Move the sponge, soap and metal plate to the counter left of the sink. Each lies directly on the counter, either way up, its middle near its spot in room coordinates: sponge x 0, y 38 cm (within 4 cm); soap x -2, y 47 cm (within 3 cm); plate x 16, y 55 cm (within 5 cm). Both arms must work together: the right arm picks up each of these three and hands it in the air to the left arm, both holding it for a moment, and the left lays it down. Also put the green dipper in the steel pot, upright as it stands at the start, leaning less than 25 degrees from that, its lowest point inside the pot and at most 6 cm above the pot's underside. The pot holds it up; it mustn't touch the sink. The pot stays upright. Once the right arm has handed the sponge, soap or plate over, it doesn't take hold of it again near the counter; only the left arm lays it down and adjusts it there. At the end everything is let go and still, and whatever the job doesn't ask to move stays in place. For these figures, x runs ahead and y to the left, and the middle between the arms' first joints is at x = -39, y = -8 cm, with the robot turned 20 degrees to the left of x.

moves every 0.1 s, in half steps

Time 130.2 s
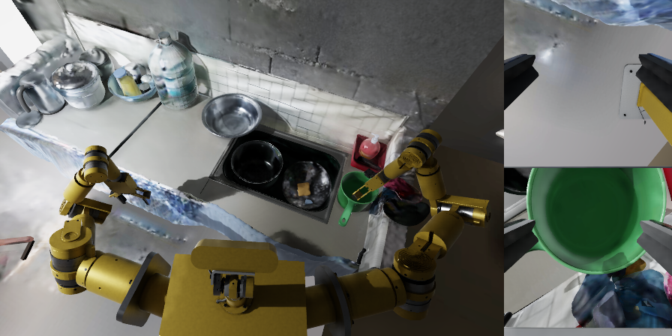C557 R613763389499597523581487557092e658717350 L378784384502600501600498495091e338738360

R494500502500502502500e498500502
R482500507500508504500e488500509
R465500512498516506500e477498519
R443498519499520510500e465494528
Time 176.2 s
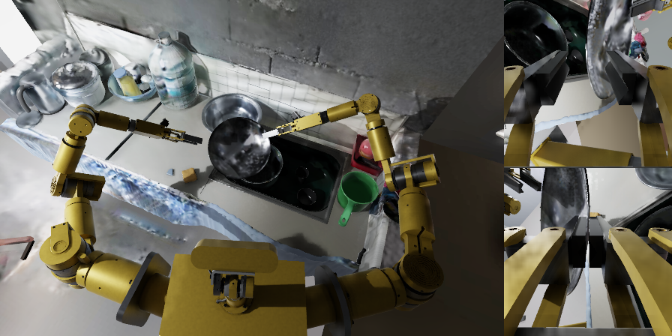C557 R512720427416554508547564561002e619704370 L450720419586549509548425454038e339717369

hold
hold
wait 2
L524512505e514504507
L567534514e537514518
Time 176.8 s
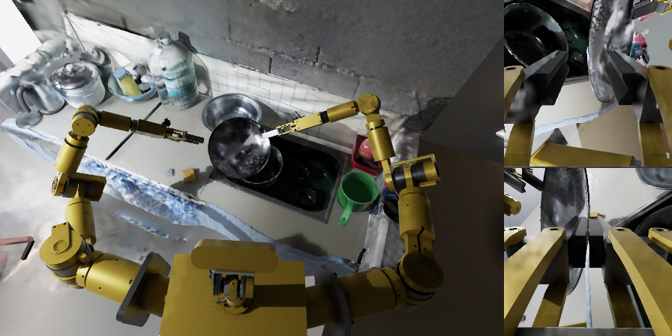C557 R512720427416554508547564561002e619704370 L451721421586549510548425454038e339718370

L577540510498502500500e543516520
L542524498e525508511
L512506497
hold
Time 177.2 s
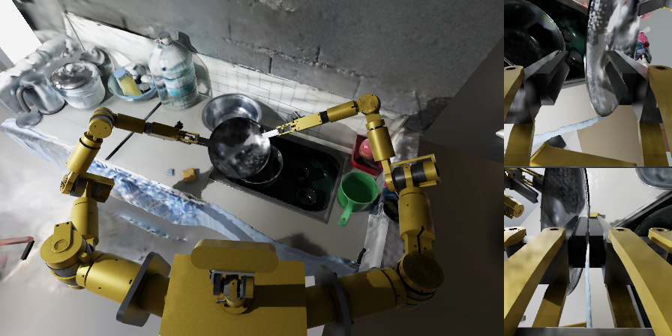C557 R512720427416554508547564561002e619704370 L461726421586550508547425453038e345720372

hold
hold
L500500500500500500461
L500500500500500500461
L500500500500500500474
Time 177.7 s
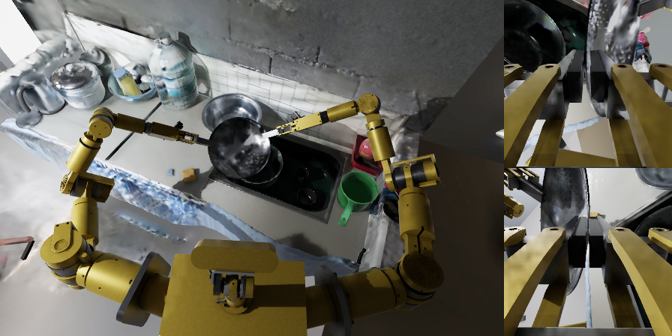C557 R512720427416554508547564561002e619704370 L461726421586550508547425453004e345720372

L500500500500500500494
hold
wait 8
R500500500500500500530
R500500500500500500530
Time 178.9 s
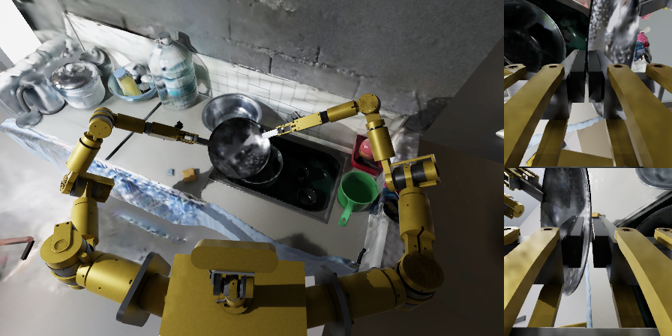C557 R512720427416554508547564561017e619704370 L461726421586550508547425453002e345720372

R500500500500500500524
R500500500502500500506
hold
hold
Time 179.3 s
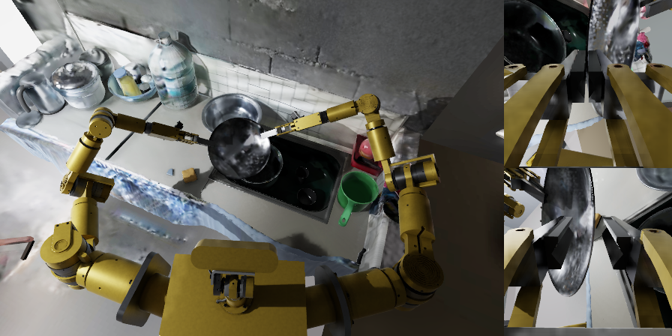C557 R512719427416553508546564561031e619705370 L461726421586550508548425453002e345720372

hold
R510492499
R520488499
R524486499
R524484499
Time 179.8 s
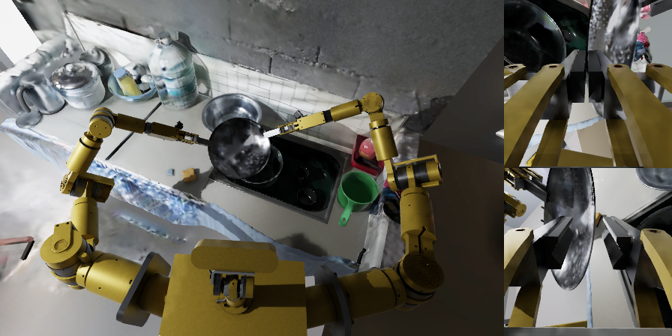C557 R515717426416553508546564561031e621704370 L461726421586550508548425453002e345720372

R524484501486510501500
R524484501472518504500
R524484499470520504500
R526486499470520502500
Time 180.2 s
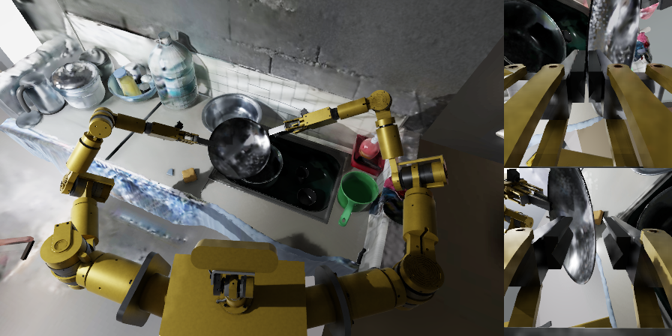C557 R520714426416553508551576541031e624702369 L461726421586550508548425453002e345720372

R516492501484510501500
R504496502
hold
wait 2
L476508531494490496498e492512492
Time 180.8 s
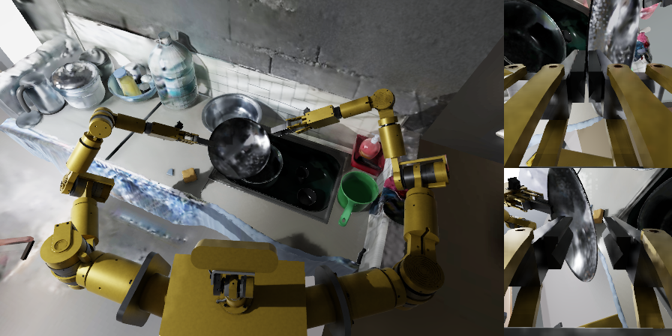C557 R521713426416553508552578536031e625701369 L461726422587549509548425455002e344721371

L404540609479464491498e472538473
L306596683463432486498e449566447
L216662694451414485498e434578424
L311618603467448492498e457546448
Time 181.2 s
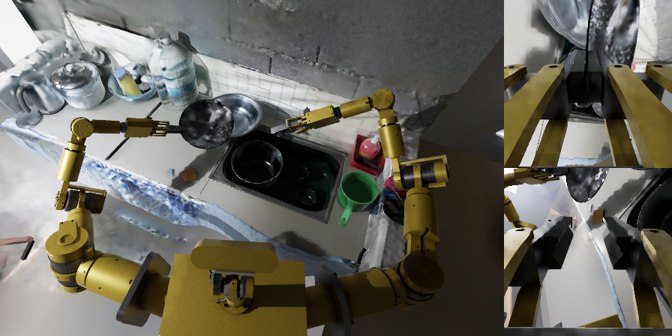C557 R521713426416553508552578536031e625701369 L421746455581547536551414498002e335732361

L299636561468450496498e459536448
L249664554462440496498e454538436
L333616519474462499498e468522458
L414562499486480501498e483510477
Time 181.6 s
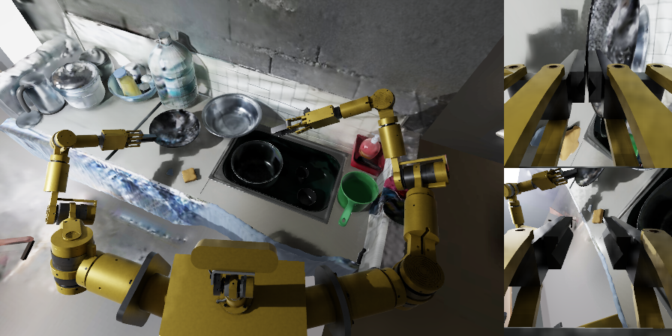C557 R521713426416553508552578536031e625701369 L385770463569554549546416529002e328737352

L456530500494490500498e493504490
L484512499
hold
hold
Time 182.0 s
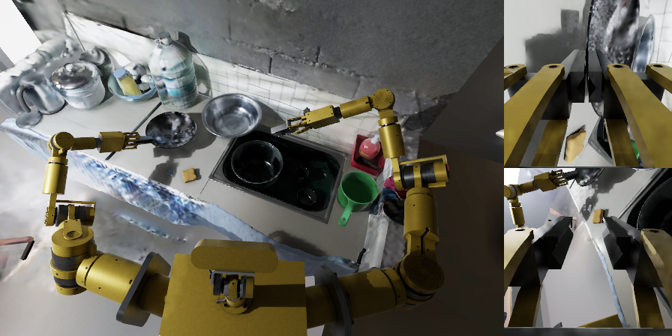C557 R521713426416553508552578536031e625701369 L380773463566556550544417533002e328738351

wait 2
L500512500
L500524500
L500530498
L500530498
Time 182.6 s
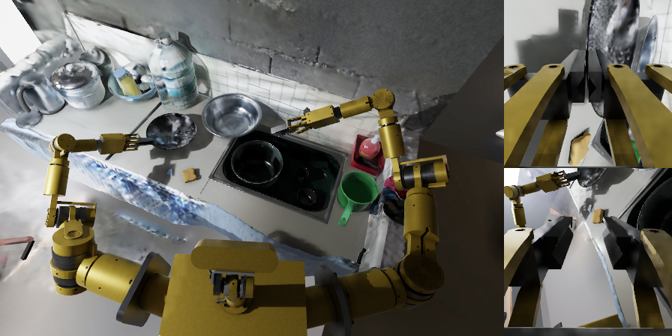C557 R521713426416553508552578536031e625701369 L380777463566555550545417533002e328740350

L502530498
L502530500
L500530500
L502528500
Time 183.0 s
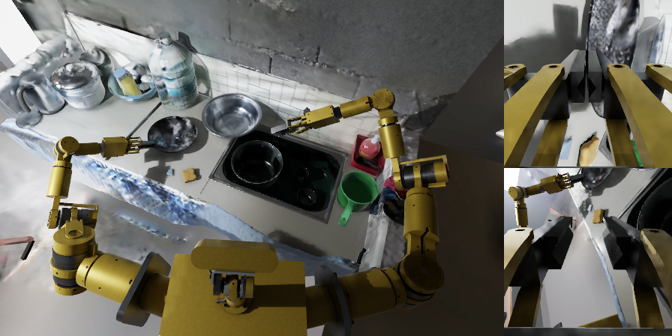C557 R521713426416553508552578536031e625701369 L380783463566555550545417533002e329741350

L502518498498500498520
L502506498498500498520
L500500500500500500516
hold
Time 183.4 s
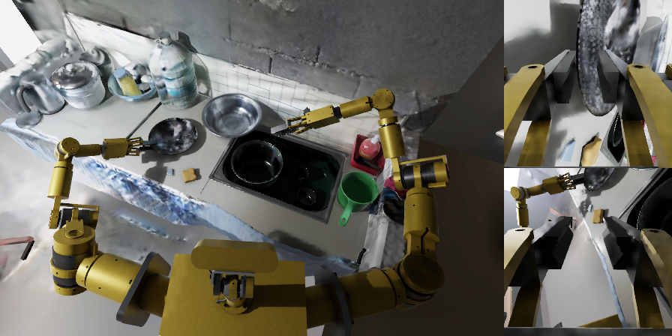C557 R521713426416553508552578536031e625701369 L380785463567555550544417534020e329742349

hold
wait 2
L492494494
L485488489
L483486487
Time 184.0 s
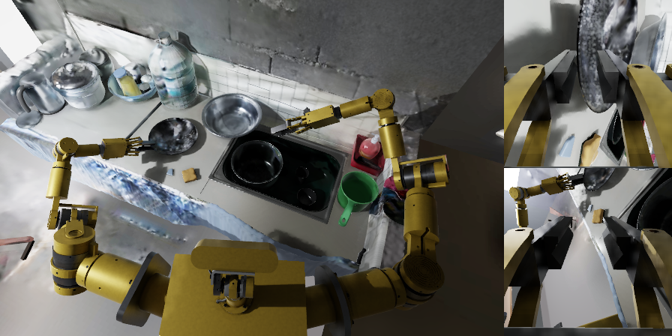C557 R521713426416553508552578536031e625701369 L379783462567555550544417533020e328742349

L479486487
L479486487
L481486487
L481486487
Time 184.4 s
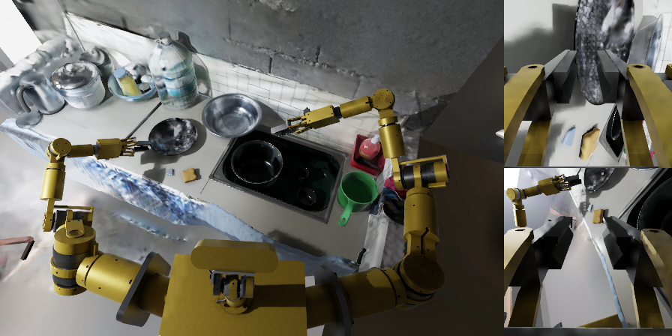C557 R521713426416553508552578536031e625701369 L376780459567555550544416533020e325740346

L479486487
L479486487
L479486487
L488492493
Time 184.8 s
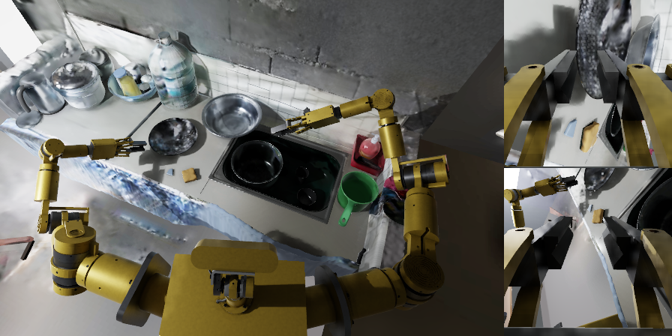C557 R521713426416553508552578536031e625701369 L372777456567555550544417533020e323739345

L496498498
hold
hold
R500502498e500500500
R497510488498500494500e500498500
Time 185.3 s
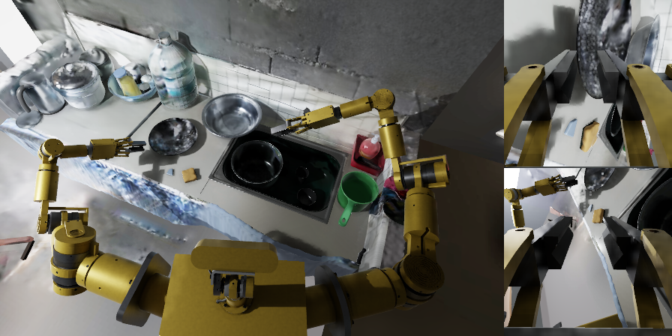C557 R521713425416553508552577536031e625701369 L372777456567555550544417533020e323739344

R495520476495500488500e496492500
R492526466493500484500e498490500
R494536456491500480500e498488500
R497544448491502476500e498486500
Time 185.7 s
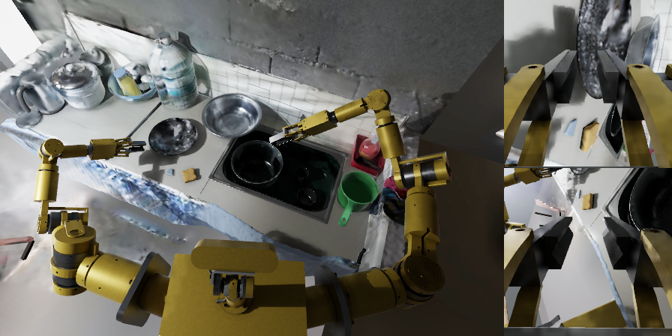C557 R520720417423564504562573530031e624699369 L372777456567555550544417533020e323739344

R503552442492504472500e498484500
R511560439492506466500e496480500
R519564439492508464500e492476500
R529566440496510462500e494476500
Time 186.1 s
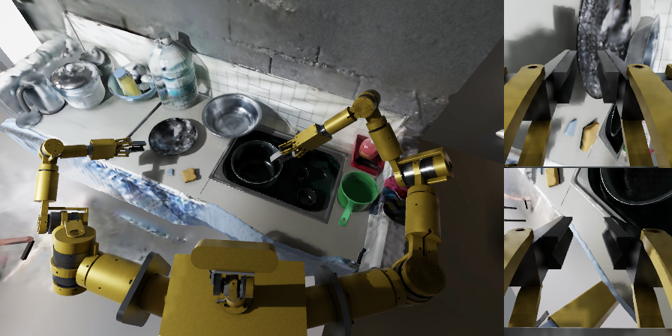C557 R524733405442581503580557520031e623695369 L372777456567555550544417533020e323739344

R541568446498514460500e496474498
R551568449502518460500e496472498
R564566456506520460500e498470496
R574560464508522462500e498470496
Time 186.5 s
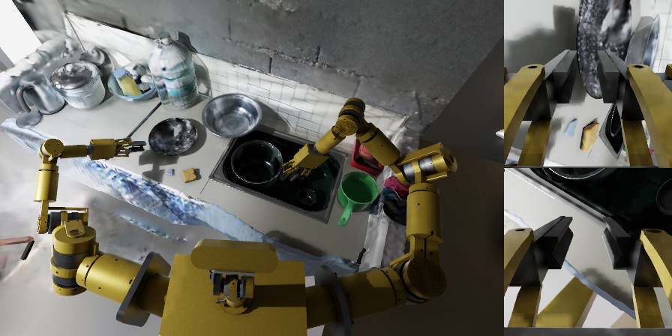C557 R536749394470595510595530506031e623689368 L372777456567555550544417533020e323739344

R585554471512524461500e496468496
R589544481516524463500e496468496
R594536489520524467500e496468494
R596526493524524469500e498470494
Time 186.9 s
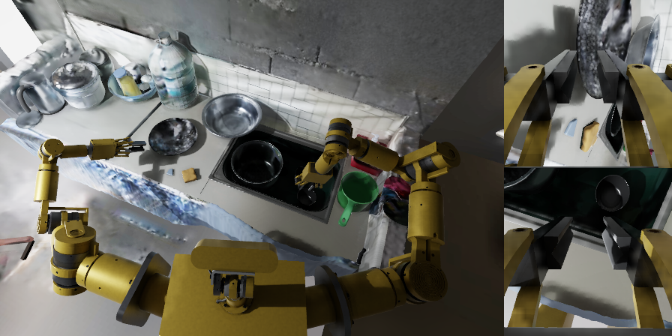C557 R553758391496597523599507490031e622683368 L372777456567555550544417533020e323739344

R596516499525522473500e498470494
R592508503525520477500e500470492
R591500507527520478500e500470492
R579494508527518482500e498474494
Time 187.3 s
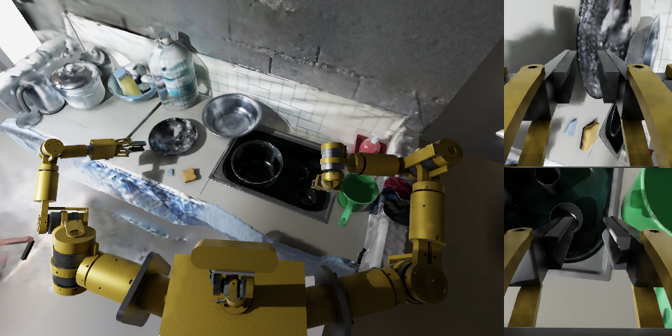C557 R574761391519590539596492471031e622677366 L372777456567555550544417533021e323739344

R573490510525514487500e500476494
R563488509521510489500e502478494
R554486507520510491500e500482494
R542488508516508493500e498486496
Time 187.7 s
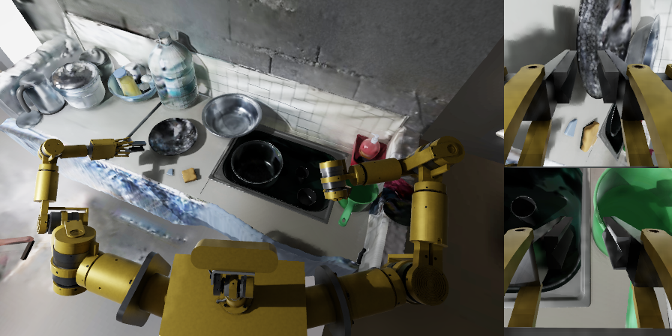C557 R587758393531580551591490460031e622673365 L372777456567555550544417533021e323739344

R528490504512504495500e500490496
R516494503506502498500e500494498
R506498502e502498498
hold
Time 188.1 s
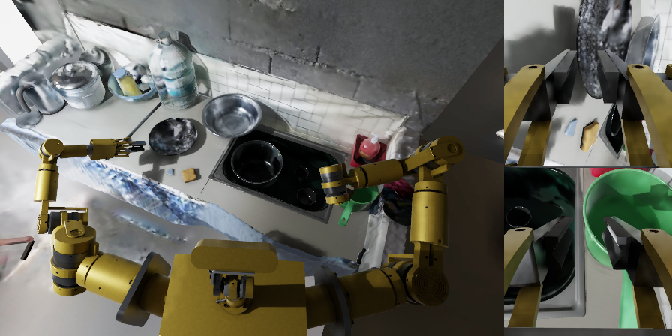C557 R591757394534577554590490458031e623672365 L372777456567555550544417533021e323739344

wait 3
R505520514e510512501
R523562547e536536502
R546592570e558554499
R551578555e552546495
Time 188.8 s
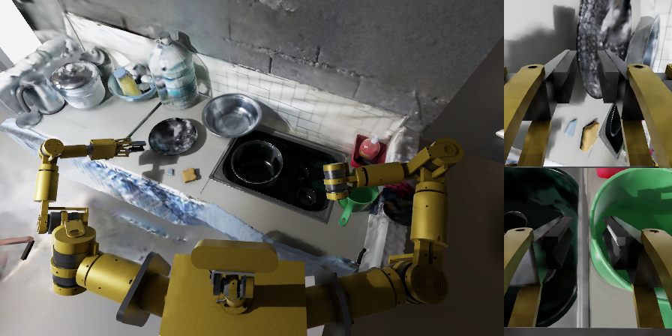C557 R594767404533577555591491459031e628678365 L372777456567555550544417533021e323739344

R531538520e526522497
R510510501
hold
hold
hold
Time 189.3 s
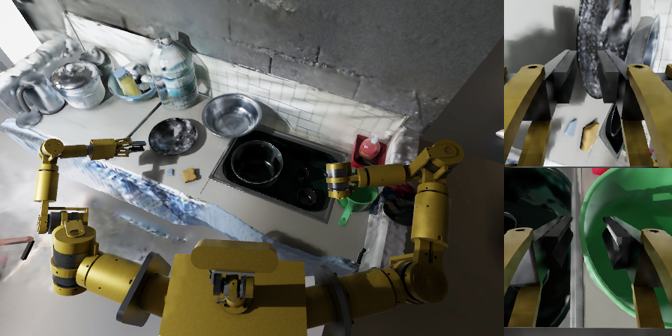C557 R599772406534577554590490458031e631680364 L372777456567555550544417533021e323739344

R500500500500500500469
R500500500500500500469
R500500500500500500481
R500500500500500500494
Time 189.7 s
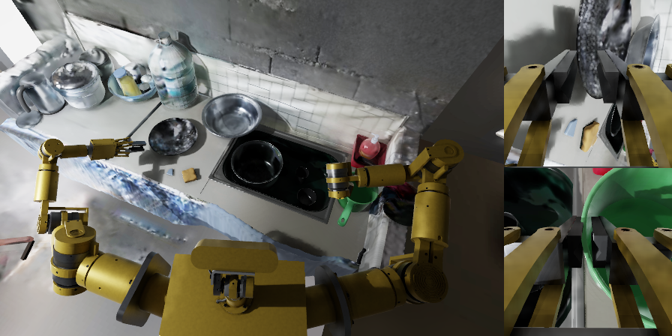C557 R598772406534577554590491458007e631680364 L372777456567555550544417533021e323739344

R500500500500500500493
R500500500500500500493
R500488500
R498476500
R496470504
R496470504
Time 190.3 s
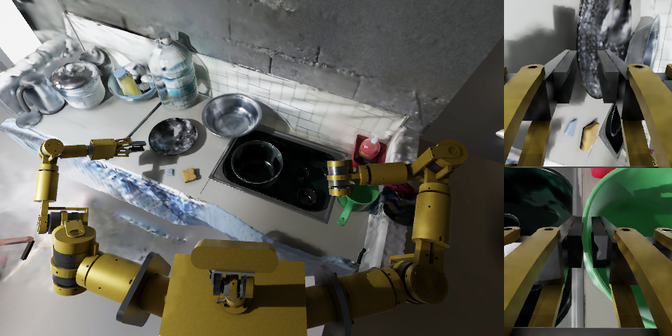C557 R598768406534577554590490457007e631678364 L372777456567555550544417533021e323739344

R496470504
R496470504e498468492
R496470504e497466490
R498466504
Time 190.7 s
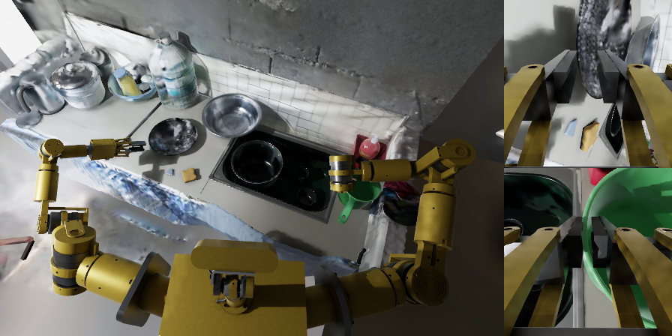C557 R598763406534577553590491457007e631673362 L372777456567555550544417533021e323739344

R498480502
R498492504
hold
hold
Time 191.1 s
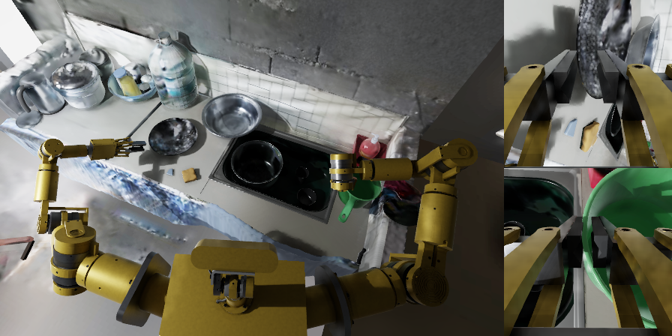C557 R598761406534577554590491457007e631672362 L372777456567555550544417533021e323739344

hold
R496498502e498500500
R484496509500496500493e496502502
R469492518500490500493e490504505
R453488527500488502493e486506507
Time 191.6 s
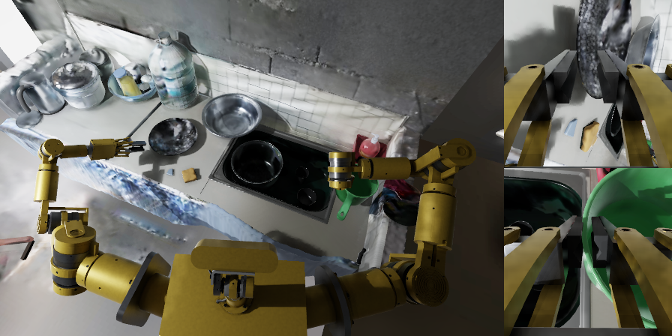C557 R593760409531577555592491461007e630672363 L372777456567555550544417533021e323739344

R440486533500486504493e480508509
R426482540500482504493e475510511
R414478543500480504493e467512514
R404474545502480504493e461514514
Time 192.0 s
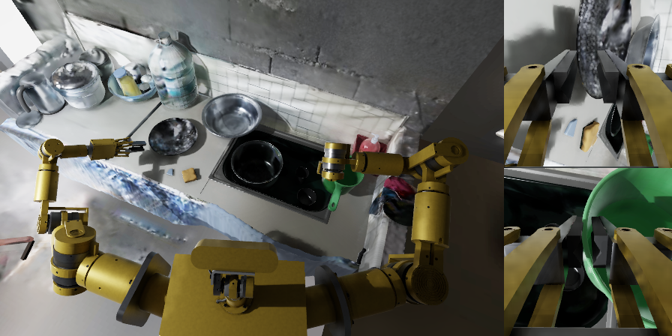C557 R577755418521578559596493474007e624675365 L372777456567555550544417533021e323739344

R398468548502476504493e457516514
R393466550500474502493e457518514
R395464550500474502493e453518513
R390462548500474504493e453520513
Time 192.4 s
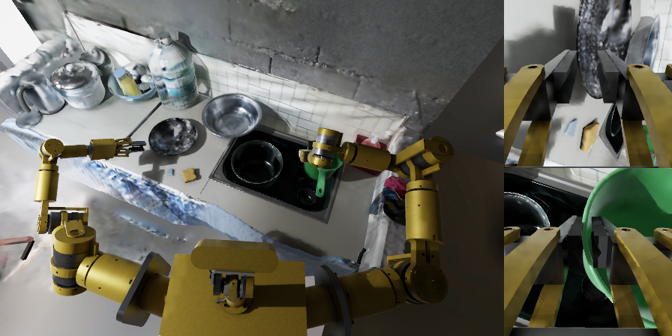C557 R555747429508577563600495494007e615678368 L372777456567555550544417533021e323739344

R394462546500474502493e451522511
R394462544500474502493e447524511
R400466542500474502493e446526509
R408470539498474500493e448526507
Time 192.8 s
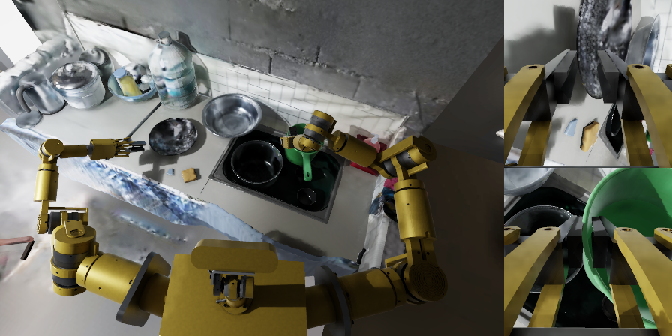C557 R535739439495577564599494514007e605683370 L372777456567555550544417533021e323739344

R416478535498474500493e446526505
R420486532498474500493e448526503
R430496530496476498493e446526501
R439506523494476496493e444524497
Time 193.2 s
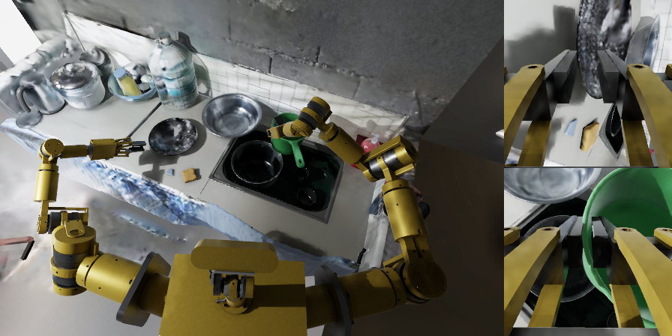C557 R520736447485578561594493533007e594688370 L372777456567555550544417533021e323739344

R441516517494476494493e446524495
R449528511492478494493e448524495
R450536507490476495493e452524493
R458544500490476495493e458522492
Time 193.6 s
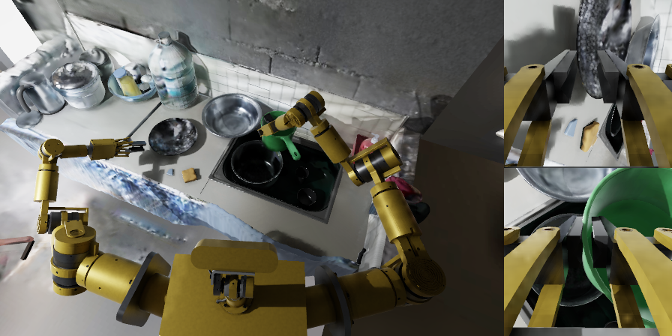C557 R510742450478582553586490550007e584693369 L372777456567555550544417533021e323739344

R460550494490478495493e460522492
R463554488490478495493e461520490
R465556482490478495493e465518490
R469556480490480495493e467516490
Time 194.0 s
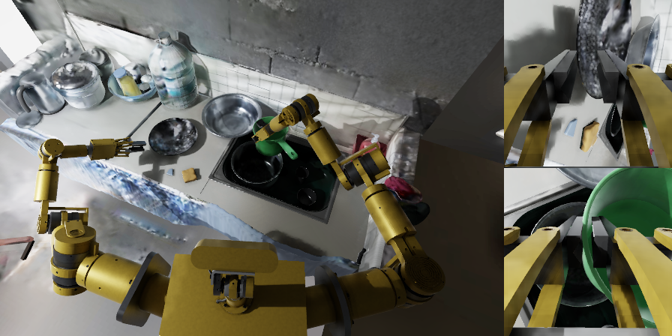C557 R505751449475586545577490563007e577696367 L372777456567555550544417533021e323739344

R471554476490482497493e471514490
R472548473492484496493e477514491
R481542477492486496493e480510493
R483534481494488498493e484508493
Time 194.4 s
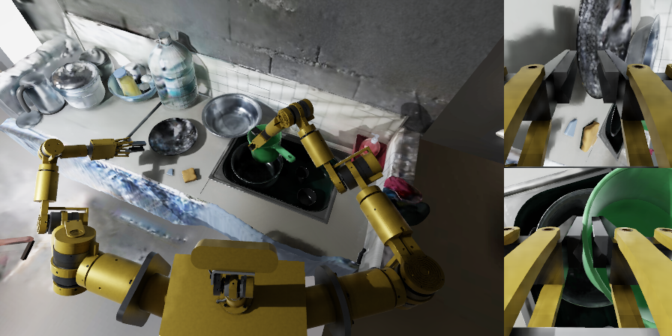C557 R500761444473589536568491573007e572699366 L372777456567555550544417533021e323739344

R485524485496492500493e490506497
R491514490498494498493e494502496
R496504496e494498498
hold
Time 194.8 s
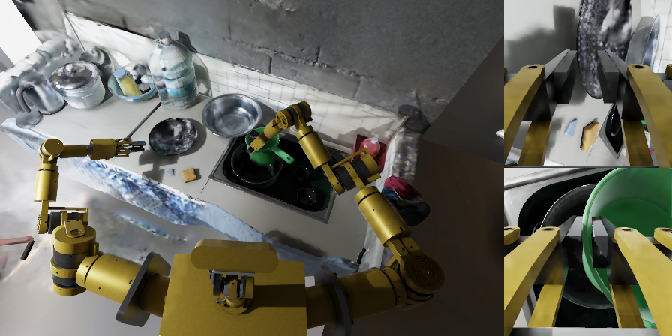C557 R498765442472590533565492576007e570700365 L372777456567555550544417533021e323739344

hold
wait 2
R498542504e504528500
R496636504e510588495
R495712488e515632485
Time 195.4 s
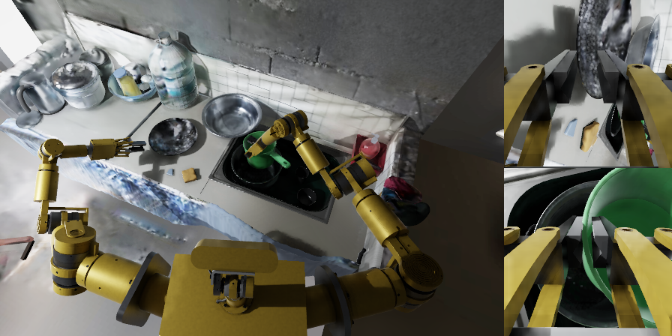C557 R496781443471589535564491576008e571708364 L372777456567555550544417533021e323739344

R500688472e515612481
R503596476e509556489
R502524492
hold
